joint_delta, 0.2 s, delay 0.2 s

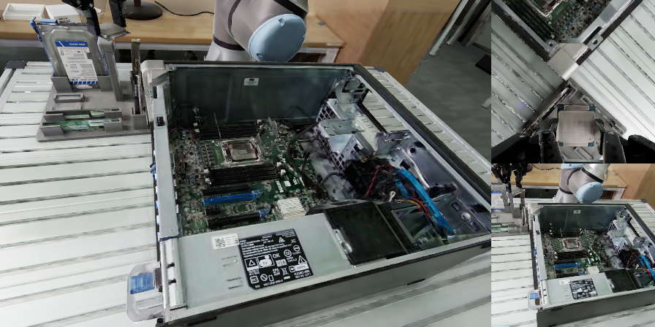R joints 15 -112 125 -103 -90 62, 207 -277 221, 0 0 -100, 68 -73 0, 41. Camera 692 -204 410, -62 28 -73, 26 95 15

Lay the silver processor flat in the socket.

R638440442616501445488
